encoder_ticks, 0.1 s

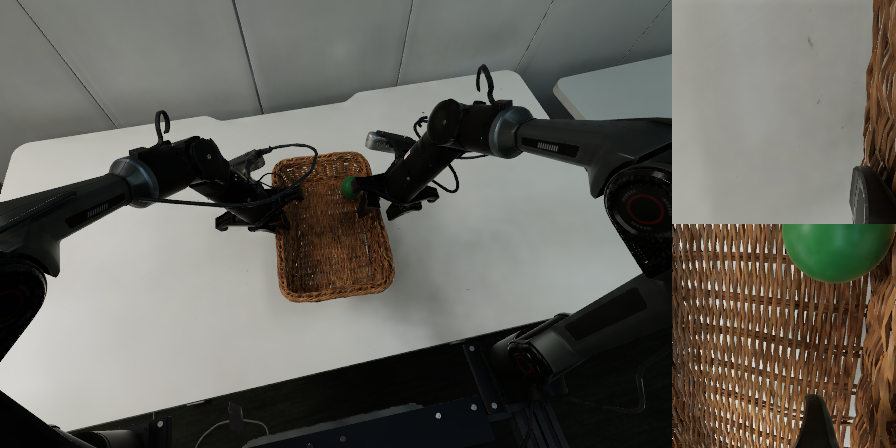R joints 14 96 -56 28 49 -2, 290 -155 138, 2 40 -92, -7 -91 -40, 55. L joints -33 112 -74 -27 47 -13, 307 25 127, -2 -40 -92, -6 -91 40, 14. Camera -6 -12 683, 46 -10 -88, -21 -98 0
2212,3139,1412,2371,2607,2028,55,1678,3319,1206,1738,2578,1899,14

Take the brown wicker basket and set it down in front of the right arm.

2223,3167,1431,2393,2564,2000,54,1678,3319,1206,1738,2578,1899,0
